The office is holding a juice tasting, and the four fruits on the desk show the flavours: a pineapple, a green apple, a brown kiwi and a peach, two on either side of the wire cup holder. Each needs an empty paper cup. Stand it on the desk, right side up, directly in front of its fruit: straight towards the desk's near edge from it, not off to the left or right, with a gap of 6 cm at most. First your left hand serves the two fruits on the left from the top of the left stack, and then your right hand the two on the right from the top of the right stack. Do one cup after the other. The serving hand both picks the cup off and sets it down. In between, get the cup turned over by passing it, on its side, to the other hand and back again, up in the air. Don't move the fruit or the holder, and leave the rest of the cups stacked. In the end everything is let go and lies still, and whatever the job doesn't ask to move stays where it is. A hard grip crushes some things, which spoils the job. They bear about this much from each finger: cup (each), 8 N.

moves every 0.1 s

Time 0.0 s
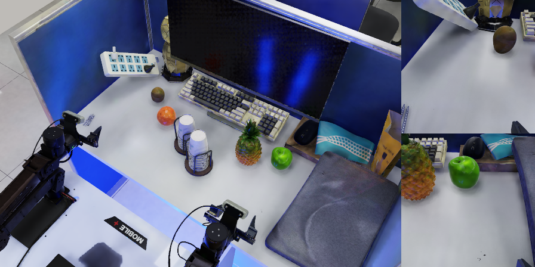C552 R535780390553523582584500446088 L402779476543521588590502456088

R496497503497499504500 L507498500499503501500
R491494505493498507500 L514497499498505502500
R480483511485495517500 L533488498498511503500
R472477515477493525500 L546482498498516505500
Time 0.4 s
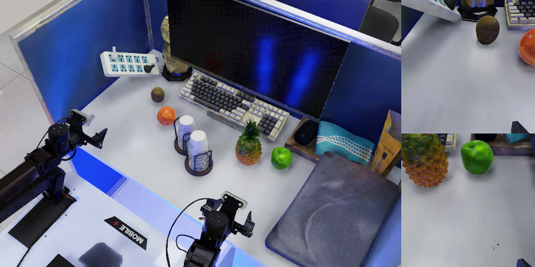C552 R529776394544541580587504451088 L410779475551529581584503446088

R462472520470492534494 L560477499497521506485
R456473521465491539494 L568475498496524507485
R451473520462490541500 L573474497495526507491
R448473517461489542500 L574476495494527507500
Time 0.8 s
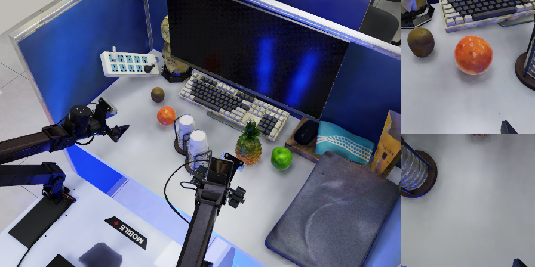C552 R517764403511580560587521456083 L432773474566540563567505426074

R453476511465491538500 L573481494494527507500
R457478506469492533500 L572486492493528509500
R470484500478494523500 L567492492493526509500
R479490497486496515500 L562496492493525508500
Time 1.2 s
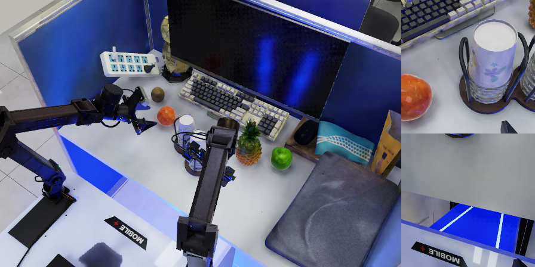C552 R502755409470593524580538453083 L462767474579554530535501406074

R489494495493499508500 L545500493495519506500
R493497496497499504500 L531501493496514505500
R496498496 L516499495498508503500
R497498497 L506499496500504501500
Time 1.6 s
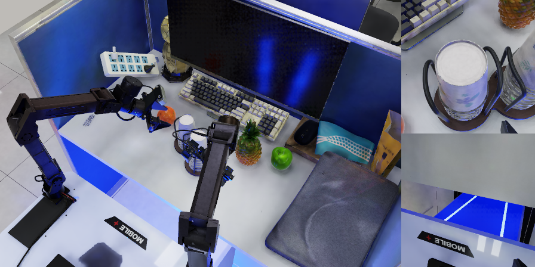C552 R501754409467592520579539452083 L473768473579560516521498402074

R496498498 L501498497
R496499498 L501498498
R498499498 L501498498
R499499498 L501498498
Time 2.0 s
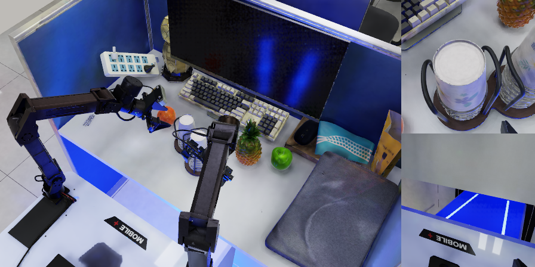C552 R500754408466592519578539452083 L473768472579560516521499402074

L501498498
L500498499
hold
hold
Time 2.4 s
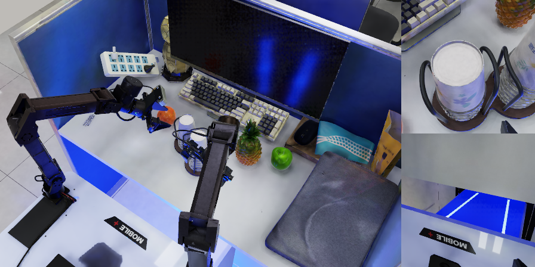C552 R500754408465592519578539452083 L473768472579560515520499402074

hold
hold
L505500501
L510500502
L522504504
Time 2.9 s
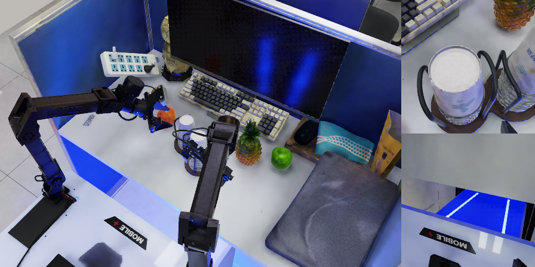C552 R500754408465592519578540452083 L476767472579559514519499402074

L530508506
L533515508
L532519508
L524516507
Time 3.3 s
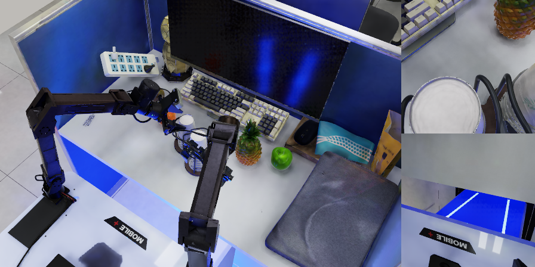C552 R500754408465592519578540452083 L486773474579560514518499402074

L518511506
L510503505500498499482
L505501504500499499482
L502500503500499500490
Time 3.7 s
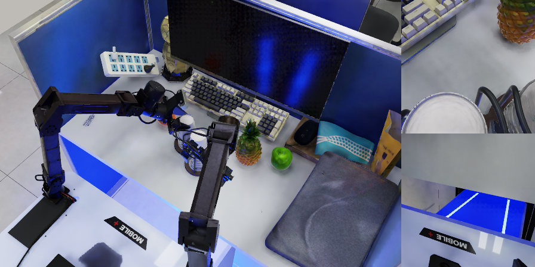C552 R500754408465592519578540452083 L490776475579560515519499402058

L502501501
L501495501
L501489501
L501472500
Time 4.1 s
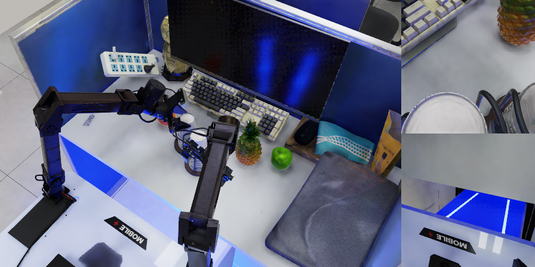C552 R500754408465592519578540452083 L491774475579560514519499402058

L500458500
L499450500
L498453499
L493469493
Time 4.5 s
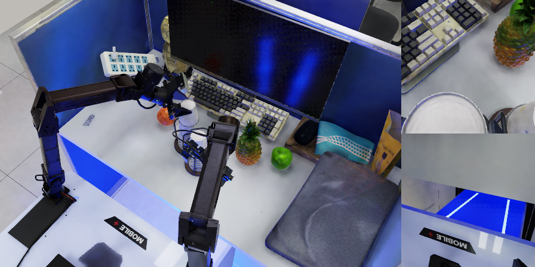C552 R500754408465592519578540452083 L492755475580558515519500402058

L489482487
L480495472505501500500
L472501462511502498500
L470504449524506494500
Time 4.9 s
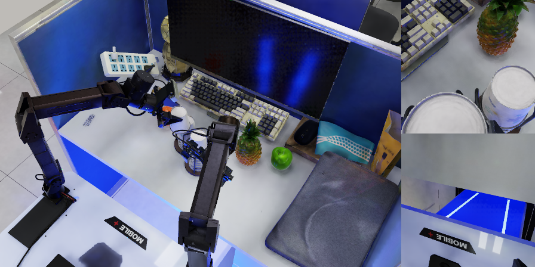C552 R500754408465592519578540452083 L483754462581557517515508401058

L471505444534509490500
L476506438542512488500
L481504439546512487500
R500500501 L490504446547512486500
